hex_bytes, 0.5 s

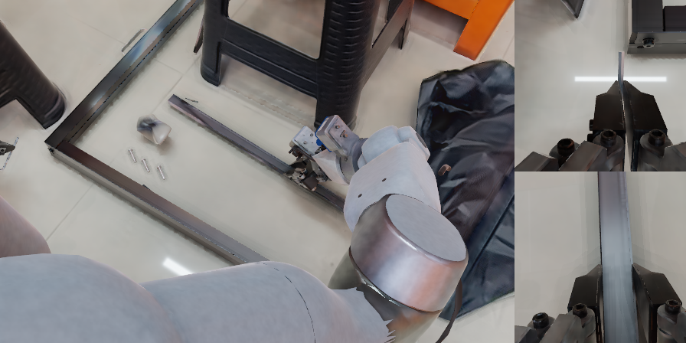R 64 926 465, -47 82 34, 57 -1 82, 20. L -464 851 475, 27 85 45, 85 0 -52, 3. Camera 951, 0 89 45, 100 0 0

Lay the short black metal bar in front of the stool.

7F18008328167F97FB9A5800800800800800800FFF
